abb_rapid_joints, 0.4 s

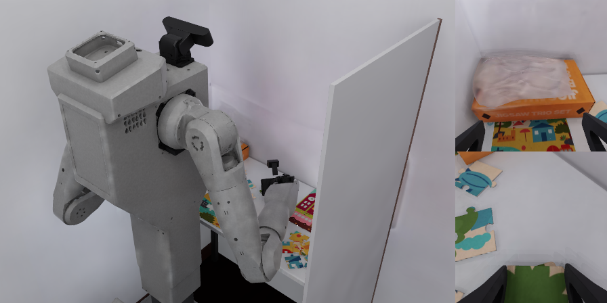R joints 3 -24 22 98 -3 -30 37, 506 -73 20, 43 66 -62, 81 -59 -7, 51. L joints -32 4 3 -127 3 26 0, 441 246 153, 93 0 -35, -1 -100 -2, 89. Camera -856 -979 1307, 64 52 -56, 64 -77 0
T_ROB_R: MoveAbsJ [2.7,-24.4,21.7,97.9,-2.6,-29.8,37.0], vmax, fine, tool0;
T_ROB_R: g_MoveTo 50.8;
T_ROB_L: MoveAbsJ [-32.0,4.1,2.9,-126.7,3.4,25.6,0.2], vmax, fine, tool0;
T_ROB_L: g_MoveTo 89.4;

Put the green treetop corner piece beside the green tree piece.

T_ROB_R: MoveAbsJ [2.3,-24.4,22.0,97.0,-2.4,-29.1,37.5], vmax, fine, tool0;
T_ROB_R: g_MoveTo 38.5;
T_ROB_L: MoveAbsJ [-32.1,4.1,2.8,-126.4,3.4,25.1,0.2], vmax, fine, tool0;
